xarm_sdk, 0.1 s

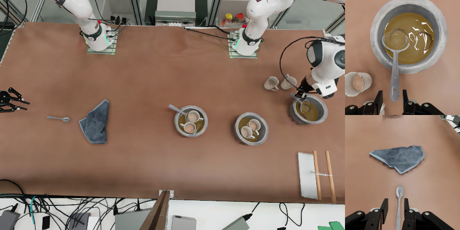R 560 -758 189, 9 71 -70, 99 -11 1, 30. L 430 715 167, -9 21 -97, 91 -37 -17, 36. Camera 881 24 1037, -32 -1 -95, -3 100 0
right.set_servo_cartesian([559.8, -757.8, 189.4, 178.8, -45.7, 84.7])
right.set_gripper_position(289)
left.set_servo_cartesian([430.3, 715.3, 166.9, -170.3, -9.3, 66.2])
left.set_gripper_position(347)

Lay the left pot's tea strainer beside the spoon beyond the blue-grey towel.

right.set_servo_cartesian([559.9, -757.7, 189.3, 178.8, -45.8, 84.7])
right.set_gripper_position(292)
left.set_servo_cartesian([430.4, 716.9, 165.5, -169.9, -9.2, 66.3])
left.set_gripper_position(343)
